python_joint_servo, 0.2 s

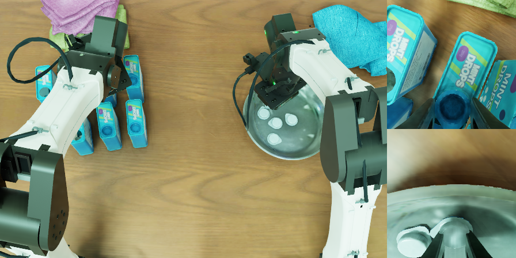R joints 11 130 95 -57 0 -27, 411 -173 18, -3 -1 -100, 61 -80 -1, 17. L joints -12 106 75 -39 -15 -36, 414 216 105, 37 20 -91, 46 -89 -1, 29. Camera 28 38 915, 33 -2 -94, 0 -100 2
right.servo_j([0.197, 2.269, 1.660, -0.989, -0.005, -0.467])
right.gripper.move(0.017)
left.servo_j([-0.206, 1.845, 1.304, -0.682, -0.266, -0.626])
left.gripper.move(0.029)

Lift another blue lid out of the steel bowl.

right.servo_j([0.198, 2.258, 1.662, -0.987, -0.004, -0.466])
right.gripper.move(0.001)
left.servo_j([-0.206, 1.845, 1.303, -0.681, -0.269, -0.625])
left.gripper.move(0.043)
